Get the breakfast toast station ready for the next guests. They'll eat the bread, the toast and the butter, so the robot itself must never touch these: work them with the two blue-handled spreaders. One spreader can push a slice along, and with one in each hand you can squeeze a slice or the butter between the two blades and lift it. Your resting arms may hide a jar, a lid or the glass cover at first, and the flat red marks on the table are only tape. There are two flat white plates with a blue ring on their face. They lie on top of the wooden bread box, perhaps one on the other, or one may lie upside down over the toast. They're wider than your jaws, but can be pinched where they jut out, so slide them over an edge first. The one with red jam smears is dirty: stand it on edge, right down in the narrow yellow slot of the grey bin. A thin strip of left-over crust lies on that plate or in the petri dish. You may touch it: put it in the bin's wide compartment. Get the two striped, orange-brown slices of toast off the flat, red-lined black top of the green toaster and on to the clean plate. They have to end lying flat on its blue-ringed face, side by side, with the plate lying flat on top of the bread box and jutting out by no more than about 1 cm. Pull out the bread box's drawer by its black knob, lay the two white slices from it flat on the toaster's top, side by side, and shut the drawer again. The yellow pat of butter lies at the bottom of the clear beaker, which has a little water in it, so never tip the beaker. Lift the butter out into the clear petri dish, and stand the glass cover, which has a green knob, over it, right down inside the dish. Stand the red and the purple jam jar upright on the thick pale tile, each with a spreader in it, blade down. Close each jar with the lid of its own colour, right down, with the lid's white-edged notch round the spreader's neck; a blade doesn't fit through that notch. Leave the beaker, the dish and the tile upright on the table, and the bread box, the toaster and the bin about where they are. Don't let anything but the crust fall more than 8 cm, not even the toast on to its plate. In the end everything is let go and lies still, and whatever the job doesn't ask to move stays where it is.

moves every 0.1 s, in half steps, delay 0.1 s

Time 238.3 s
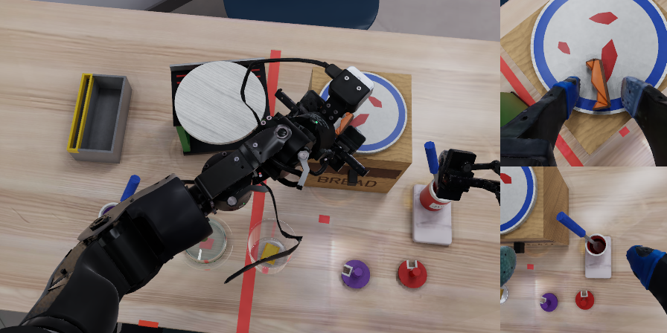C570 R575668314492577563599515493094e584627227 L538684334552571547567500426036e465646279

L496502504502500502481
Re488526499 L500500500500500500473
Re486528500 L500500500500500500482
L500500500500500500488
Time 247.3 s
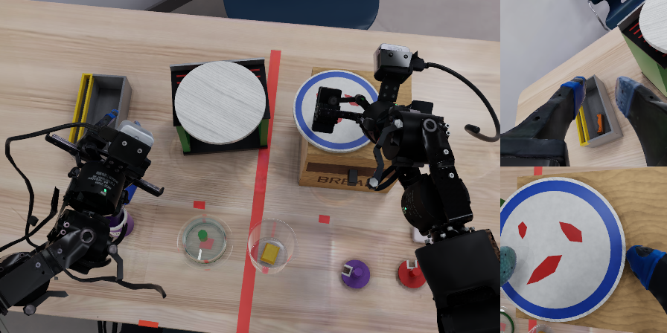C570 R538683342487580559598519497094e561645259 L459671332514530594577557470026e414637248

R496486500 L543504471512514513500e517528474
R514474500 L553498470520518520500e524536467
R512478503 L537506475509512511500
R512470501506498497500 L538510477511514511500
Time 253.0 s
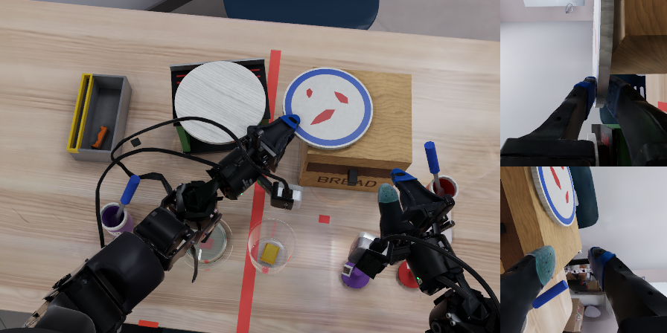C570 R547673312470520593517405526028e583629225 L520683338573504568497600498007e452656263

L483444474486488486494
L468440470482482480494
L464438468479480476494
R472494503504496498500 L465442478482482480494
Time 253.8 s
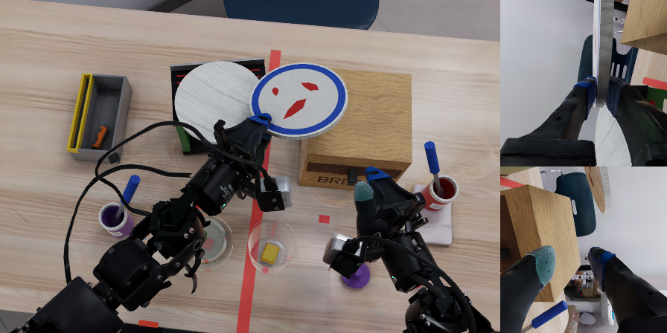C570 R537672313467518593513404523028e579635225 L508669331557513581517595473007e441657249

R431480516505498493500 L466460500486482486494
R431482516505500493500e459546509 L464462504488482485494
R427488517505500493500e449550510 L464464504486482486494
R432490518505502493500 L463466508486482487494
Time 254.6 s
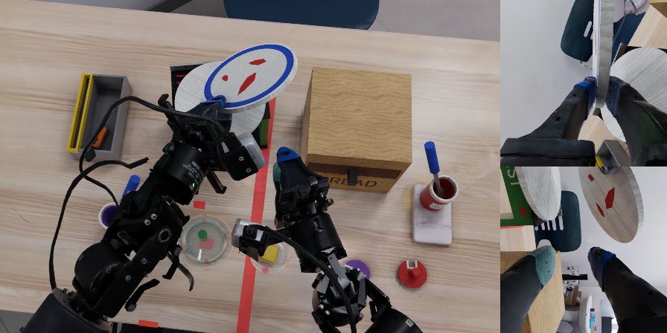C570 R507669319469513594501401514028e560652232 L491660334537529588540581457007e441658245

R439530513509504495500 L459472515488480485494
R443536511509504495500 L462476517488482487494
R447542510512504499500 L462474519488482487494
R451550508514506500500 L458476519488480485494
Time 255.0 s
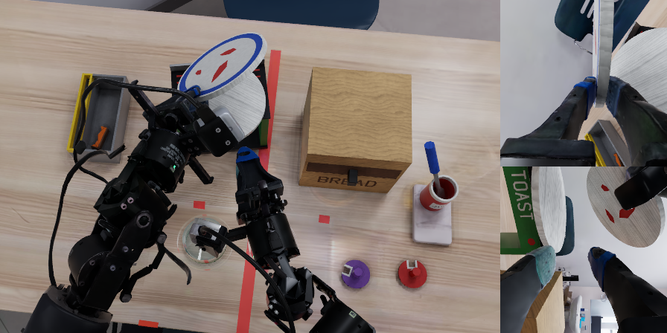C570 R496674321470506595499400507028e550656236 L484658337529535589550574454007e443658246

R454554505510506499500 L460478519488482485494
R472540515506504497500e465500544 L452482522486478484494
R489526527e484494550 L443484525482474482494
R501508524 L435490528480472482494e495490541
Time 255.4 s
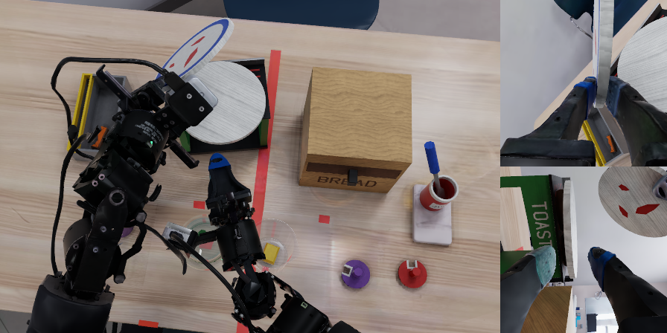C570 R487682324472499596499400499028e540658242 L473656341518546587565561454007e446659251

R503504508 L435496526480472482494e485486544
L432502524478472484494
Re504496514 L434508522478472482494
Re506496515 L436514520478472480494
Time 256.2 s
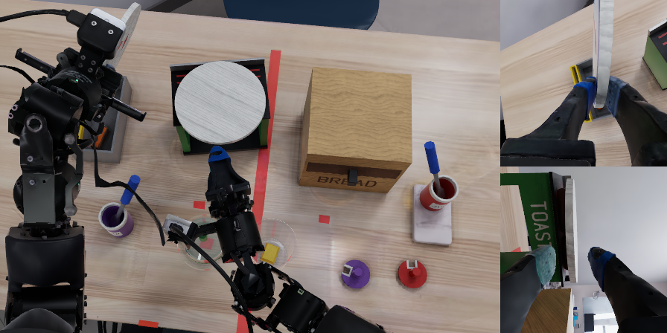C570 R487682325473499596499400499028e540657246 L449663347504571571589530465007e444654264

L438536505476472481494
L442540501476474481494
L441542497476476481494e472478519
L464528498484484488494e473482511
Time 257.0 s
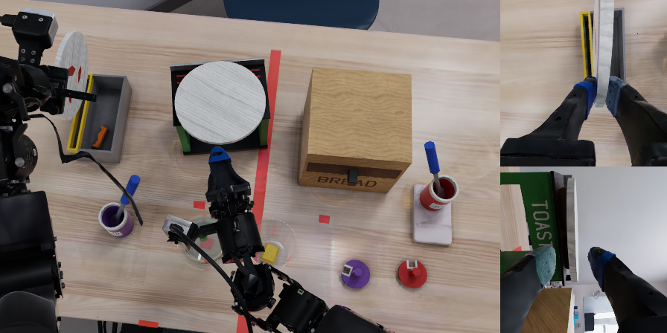C570 R487682325473499596499400499028e540657247 L429678346502589546599505486007e438648271

L484518500493492493494
L490514501495494495494e484490502
L492512501498496496494e482492498
L492512501498496498494
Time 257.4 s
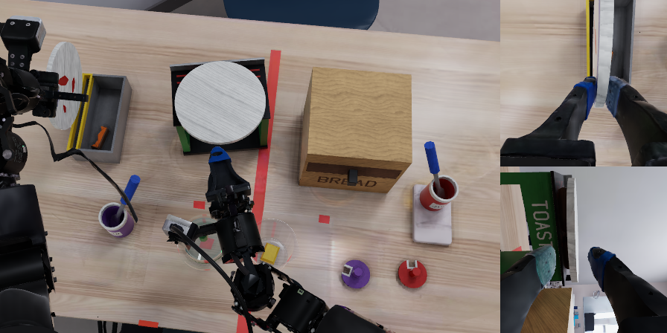C570 R487682325473499596499400499028e540657247 L425682345503591542599501490007e436647271

L498512502
L498508504
L500506504
L500508504
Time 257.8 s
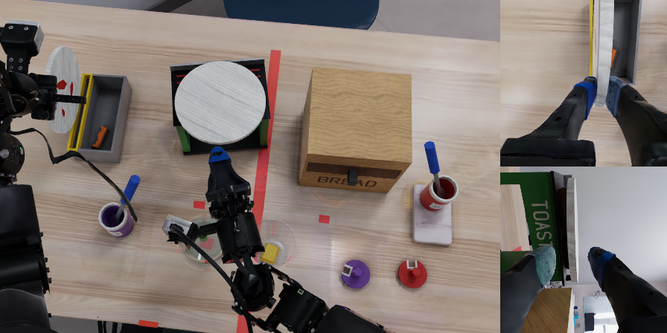C570 R487682325473499596499400499028e540657247 L425684345504591542600500491007e435646271

L500504502
hold
hold
hold
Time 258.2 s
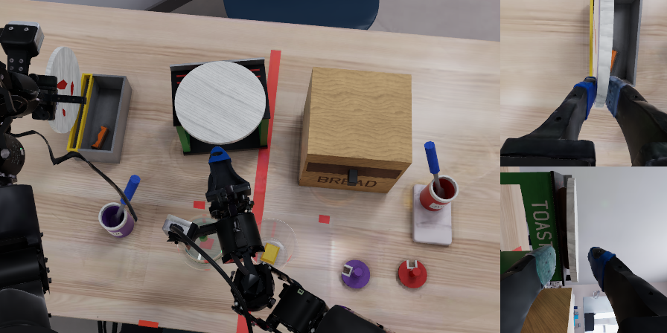C570 R487682325473499596499400499028e540657247 L425684345504591542600500491007e435646271

L500502504
L501506506
L501512506
L501508508500500498494
L503502506
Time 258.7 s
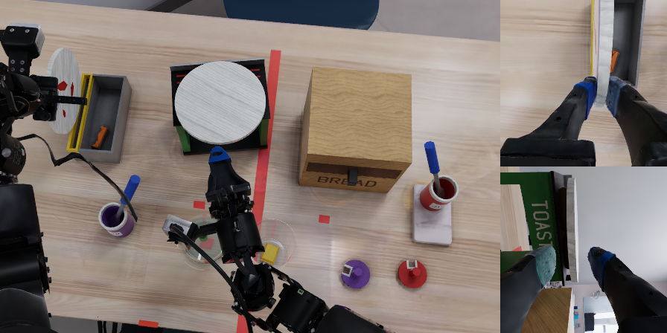C570 R487682325473499596499400499028e540657247 L425686346504591542600499492007e435646272

L504500504
L504498504
L502498504
L502498504
hold
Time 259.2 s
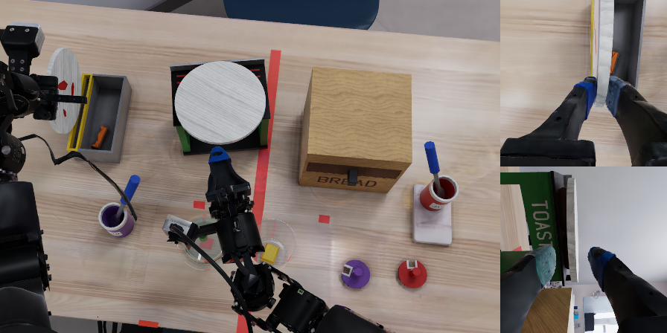C570 R487682325473499596499400499028e540657247 L425686346504591542600499492007e435646272

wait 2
R503502512 L502502502
R507502523 L504504500
R508502531 L504510500
R506498536 L504514500
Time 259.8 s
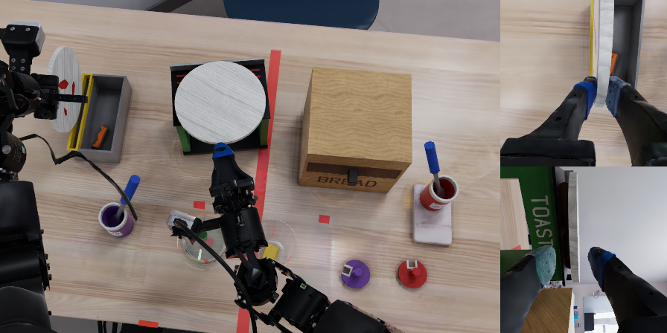C570 R489683327473500596499400499028e540656248 L425686347504590542600499491007e435646272

R504498530 L502518498
R503498522 L500518496
R499500512500500500486 L500518496
R496498504500500500486 L502520496
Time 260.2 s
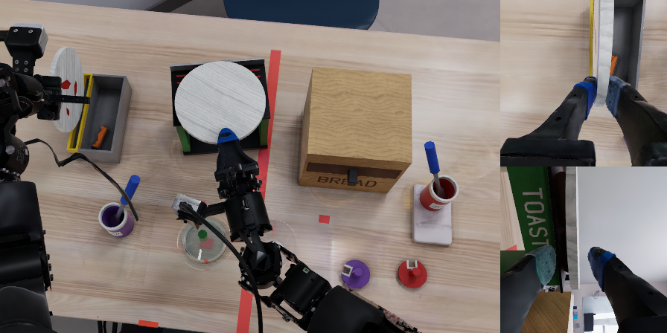C570 R490683333473500596498400499022e539656251 L425689347504590543600499492007e436646272

R496498500500500502478 L502516496
R498500500500500502485 L500510496
R496500500500500500493 L500504496
R496500500500500500493 L500504496
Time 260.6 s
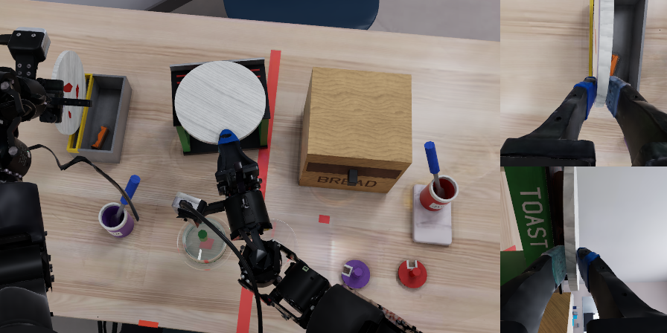C570 R490683333474499596499400499007e539656251 L425690347504590543600499492007e436646272

R498500500500500500493
hold
R500488498
R498480498
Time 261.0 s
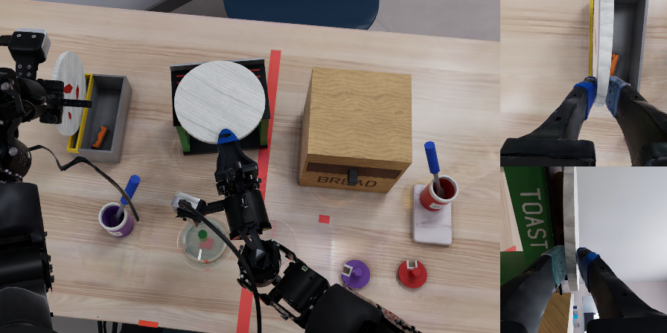C570 R490683333474500596499400499007e539656252 L425691347504591542600499492007e436646272

R498474500
R502484500
R504488500
R502486500
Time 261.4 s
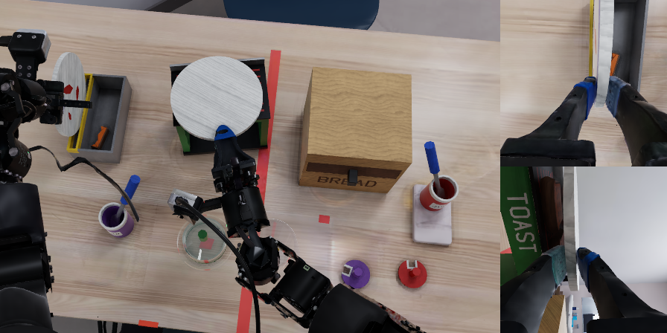C570 R489679333473500596498400499007e541655251 L425691347504591542600499492007e436646272

R502482500
R502482500
R504484500
R504490500
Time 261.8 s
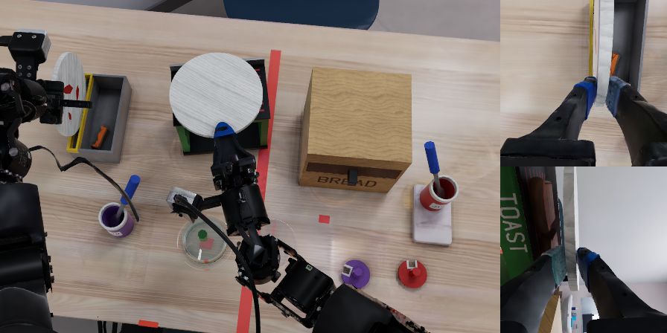C570 R489677333473500596498400499007e542655251 L425691347504591542600499492007e436646272

R502496500
hold
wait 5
R506494499496500504493 L500514500
R508488497493500509493 L500526498
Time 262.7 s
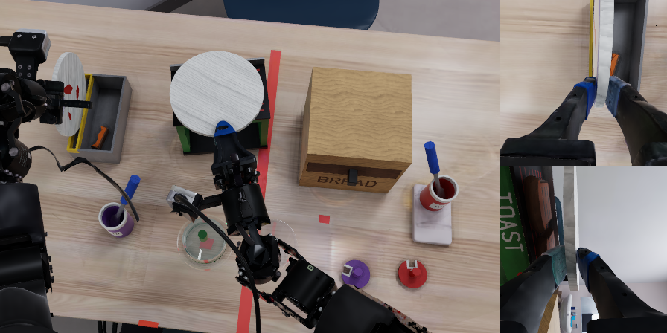C570 R489676333473500596499400499007e543655251 L425691347504590543600499492007e436646272

R515470494484498518493 L502538496
R519456490475496527493 L501540494
R523446489473498531493 L499532494
R521444489475498531493 L500524496
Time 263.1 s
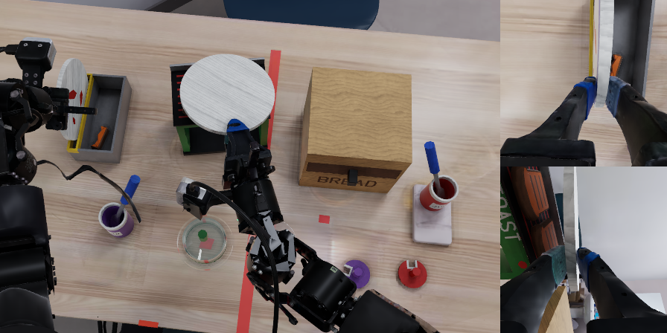C570 R494672332474511596512402514007e549655248 L425696347504590543600499492007e437647272

R521446487475498531493 L500514498498500500514
R523448489475500529493 L500508498498500500509
R521450489475502529493 L500502500500500498521
R523450491475504529493 L500502500500500500514
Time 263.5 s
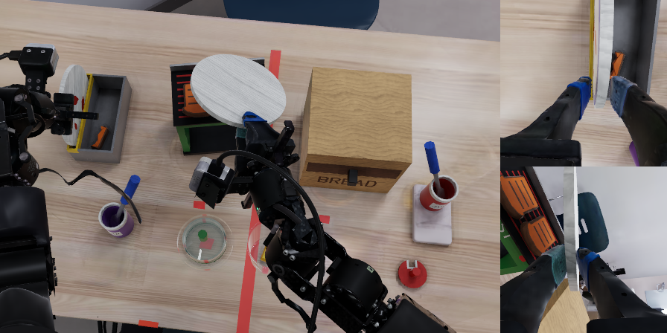C570 R499663330470524592532411533007e554654246 L425699346504591542600499492019e437647272

R525454491477506529493 L500500500500500500508
R525456491477508529493 L500500500
R523462491475510529493 L498478486
R521464493477510529493 L497452474
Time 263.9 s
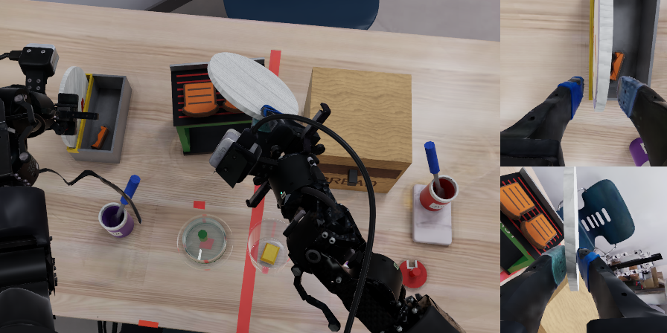C570 R504656328470535589551428546007e556653245 L426698346504591542600499491029e437647271

R520468496481510528493 L509454459
R518470496483510526493 L518468446
R512478497488506520493 L520486449
R508482497490506517493e480506500 L528492450
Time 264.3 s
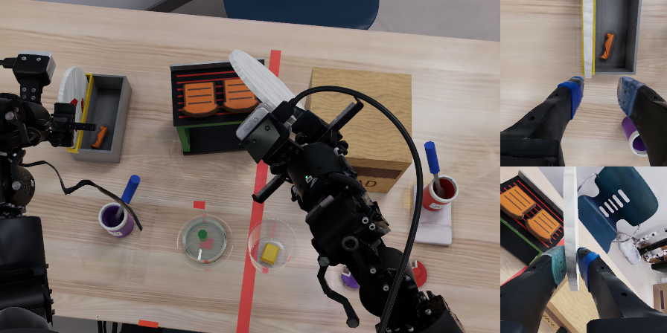C570 R509651326470544585568447551007e553654245 L429692336504591541600500490029e436652261

R510484499488508518493e478508503 L534494444
R512482499488510520493 L540496433e490514431
R506488497493506513493 L525496457e480502454
R506488499496506515493 L523498459500502500500
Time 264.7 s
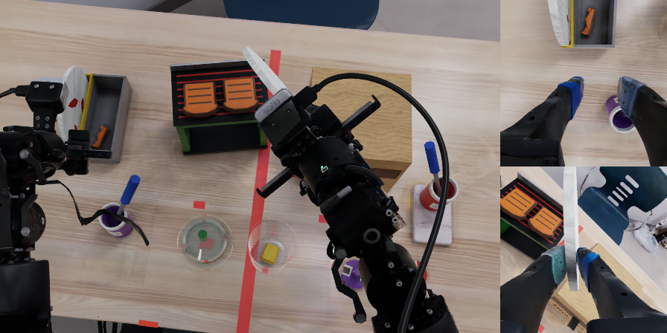C570 R512650326471548583575458551007e551655246 L435691327505590542600498492029e436655252

R508490499492508519493 L536498449
R512488501488512521493 L545498436500502496500
R504490500493508513493 L527498459e487494459
R504490502495508513493 L528498464e481490462
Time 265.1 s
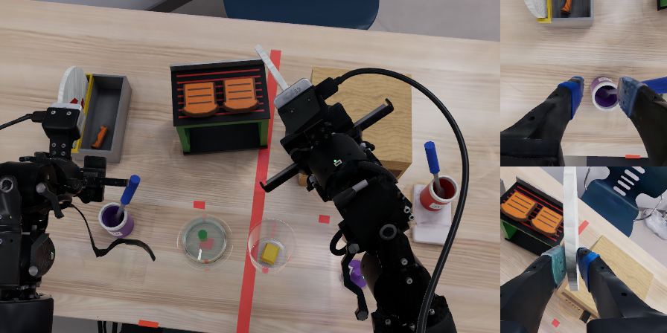C570 R514649326472551581583471548007e549655246 L442691316508591542599495491029e436656241

R508492501494510519493 L539500455502502500500
R512492501493514523493 L558504443
R506494499496508515493 L538504463
R504496500495508513493 L541506471e495494476
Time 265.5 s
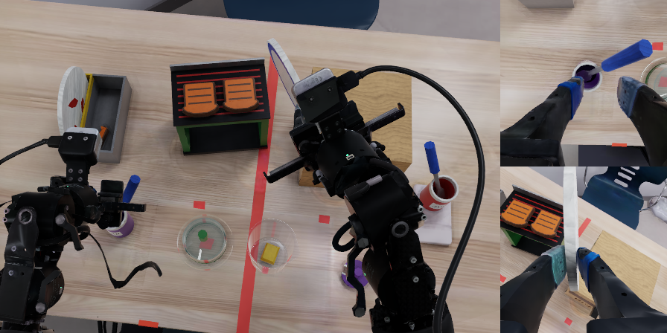C570 R517648326473552581589482542007e547656246 L450691308509590542599495489029e435655234

R508498501494512519493 L551510468502502498500e497494474
R510498501495514523493e504500496 L565516456500506498500
R504500500496508515493e512498499 L541508471
R506500499497508512493 L548512478
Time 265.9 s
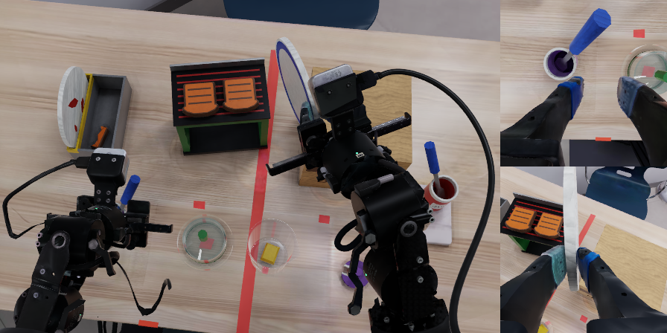C570 R519649326473553581594495534007e546656245 L460693302511590542599494488029e437655229

R508502499496512517493 L554520480500500502500
R512502501496516521493 L575528469e523508493
R504498502498508514493 L546520479498504498500e508502497
R502500502500508514493e507500493 L540524483496504502500
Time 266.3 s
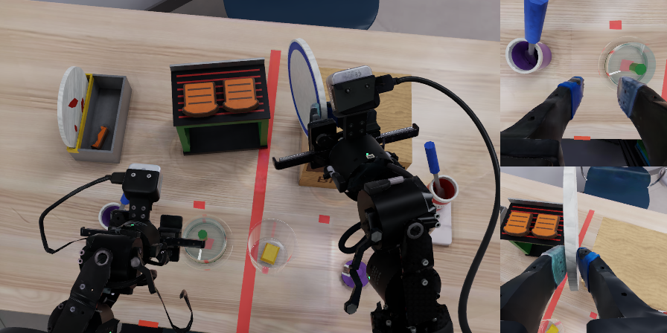C570 R521650326475553581596504527007e546657244 L469696299510590543599495488029e440656228

R506504501498512518493e507500487 L549532486497502506500
R510510501496516521493 L572538479496504502500
R506506499498510514493 L545524489
R508506501500514518493 L528526497
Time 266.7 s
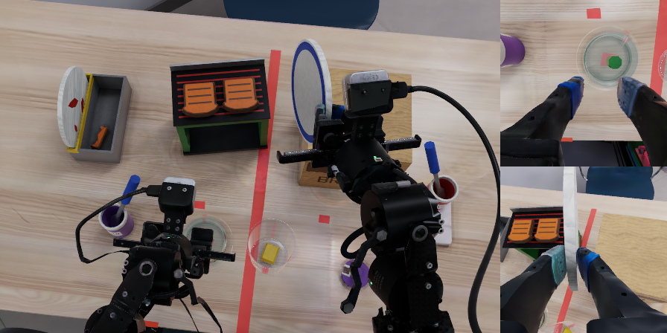C570 R522651326476552582597516518007e545657241 L480703295508591541599497485029e446658228

R512510503499520528493 L517534508500498504500
R514518500498524534493e488506469 L513526505
R516520500500524534493e492504467 L506510499
R518524498502524532493
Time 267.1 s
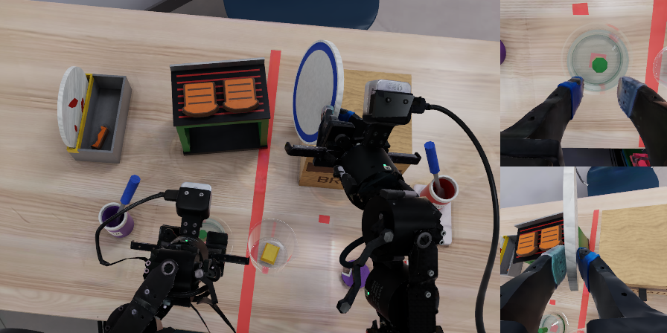C570 R524653326478548585594534505007e542658237 L481707296506591541599499486029e448658229

R520524500502526532493
R514524498504524534493
R516522498506524534493e490498465
R516526496506524534493e498496464
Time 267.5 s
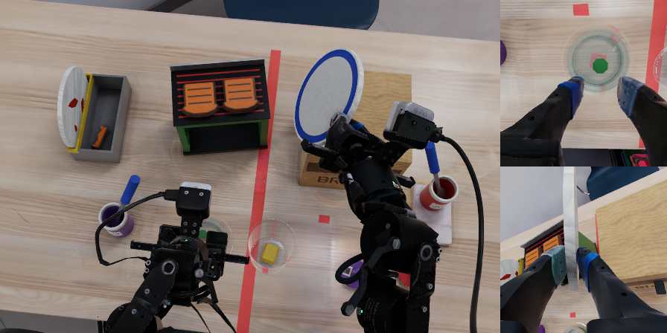C570 R528657326483541590583555490007e537659230 L481707296506591541599500486029e448658229

R516526496505522530493
R513528494508522531493
R515524494512522533493
R515526494512522533493e495494470
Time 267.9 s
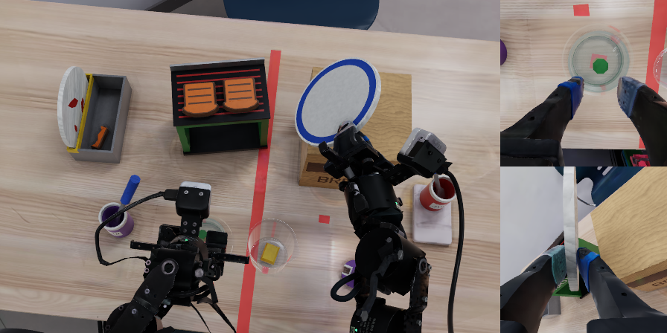C570 R532662325490532594564575481007e533658223 L481707296506591541599500486029e448658229

R515528494512522533493e505494475
R513530492512518531493
R513528490514518531493
R517526492516520532493
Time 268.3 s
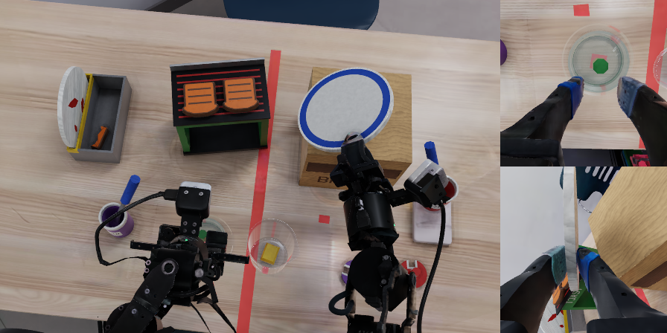C570 R534667324497523597545587481007e532657219 L481707296506591541599500486029e448658229

R515526492518520532493e507498489
R515528492518518532493e517500492
R513530490518514530493
R513528490520516530493
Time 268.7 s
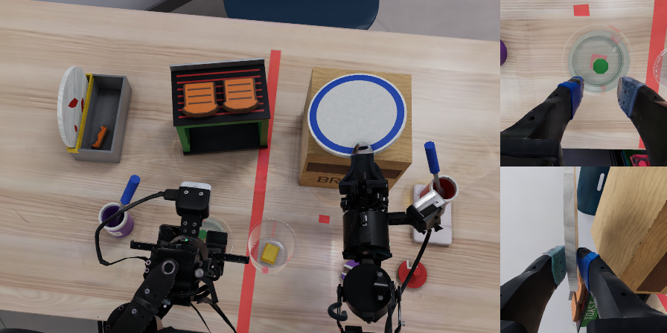C570 R538672322506509599519598490007e530656217 L481707296506591541599500486029e448658229

R515526490517516528493
R509518493511512521493e506502503
R508512499507508511493e515504506
R500506502509502505493
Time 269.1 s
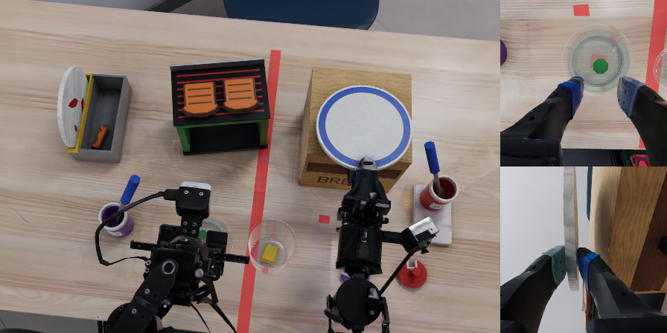C570 R540677320514504599504600496007e529656218 L481707296506591541599500486029e448658229

R502508502507502505493
R502512500505502505493
R502504502504502504493
R502504504
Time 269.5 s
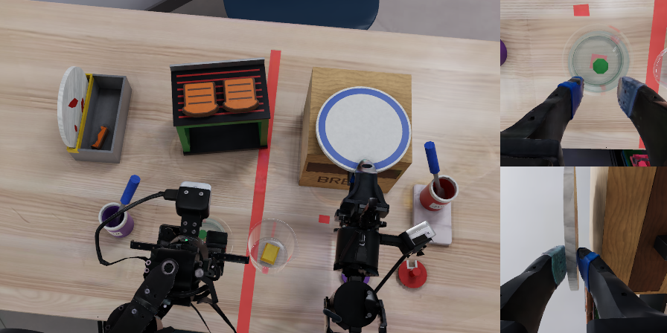C570 R540680320515502599501600497007e530657219 L481707296506591541599500486029e448658229

R502504504
hold
hold
R502492502
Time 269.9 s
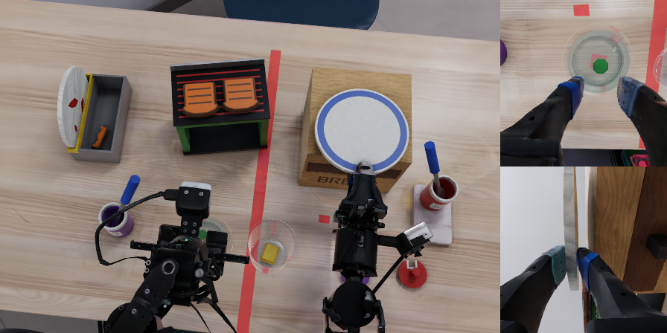C570 R540681320515502599501600498007e530657219 L481707296506591541599500486029e448658229

R502492502
R502496502
hold
hold
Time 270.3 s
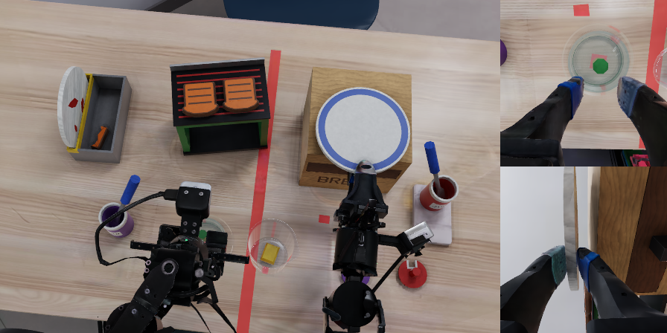C570 R540680320515501599500600499007e530657220 L481707296506591541599500486029e449658229

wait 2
R500510498 L503512506
R500518498 L503524512
R500522498 L504528514
R500518500 L503526512
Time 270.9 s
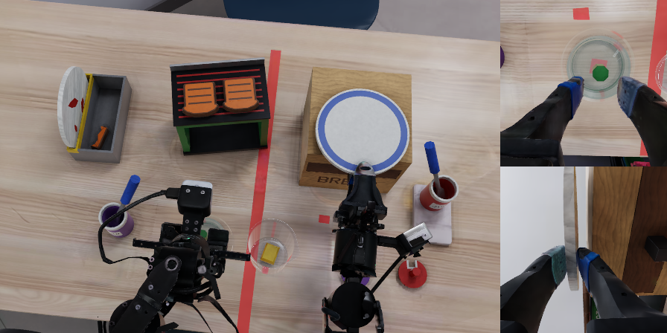C570 R540683320515501599500600499007e530657220 L482710298505591542599500487029e449659231

R500516500 L503522510
R500514500 L501518506
R500508500500502500514 L498510504500502500485
R502504502500502500508 L498504502500502498485e491500507
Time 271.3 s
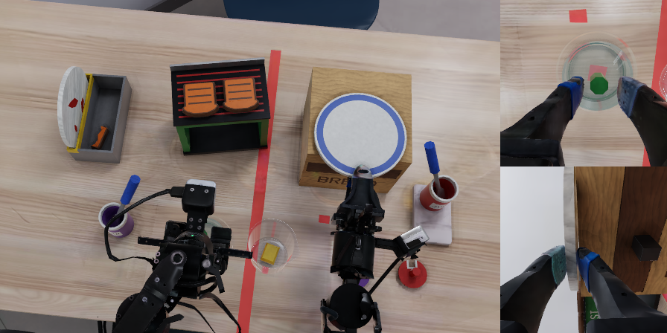C570 R540685320516500599500600500009e530657222 L482713299506591542599500486024e450659232

R500500502500500500520 L498502500500500498477
R500504498498500498513 L496500500500500502484
R498506498498500500509 L500500500500500500487
R498506498 L500500500500500500487
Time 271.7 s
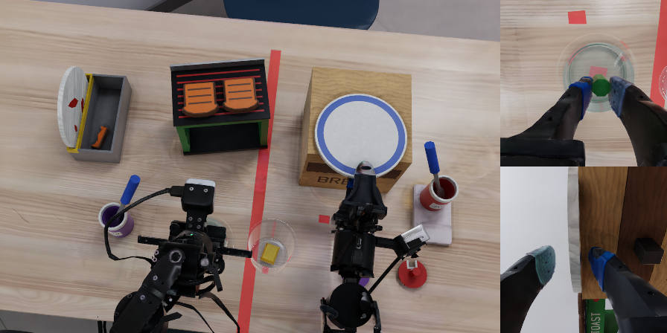C570 R541684320516499599501600500028e530657221 L482713300507591542599499486014e450659233

R495504470 L498500500500500500487
R491504445
R490504435495496491500 L498482500
R489498445494494481500 L498464500
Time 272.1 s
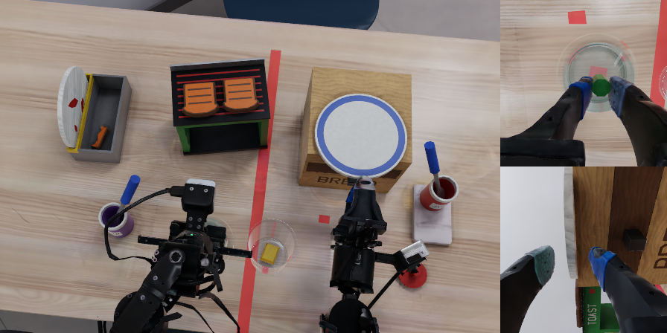C570 R540686312515502599503600498029e531656216 L482713299507591540599499486014e448659232

R491496459493492475500e529484458 L477452495
R492500467491490471500e540486465 L456454483502500500490
R494500481491490479500 L460470483
R494500485494492483500 L457478481
